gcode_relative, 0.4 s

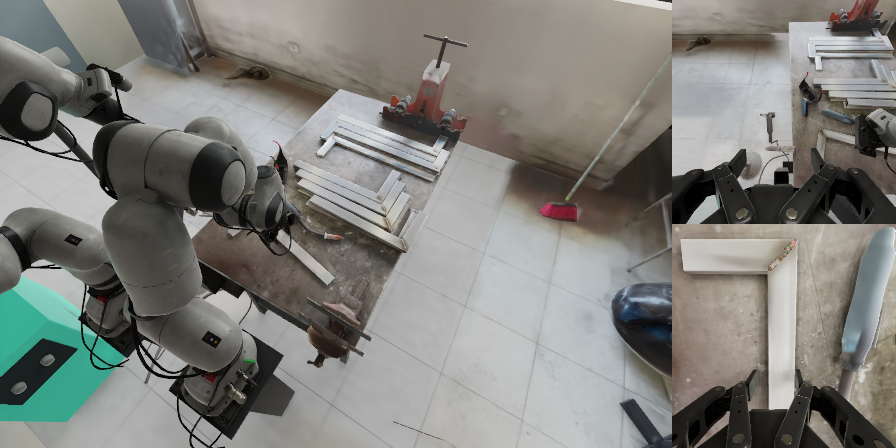R 413 -90 24, 0 2 -100, 97 -25 0, 56. L 351 266 411, 50 -1 -86, 0 -100 0, 89. Camera 1 -559 971, 49 28 -83, 49 -87 0

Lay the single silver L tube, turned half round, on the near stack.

T1 G91 G1 X0.1 Y-0.3 Z-0.5 A0.0 B0.0 C0.0 S56.6
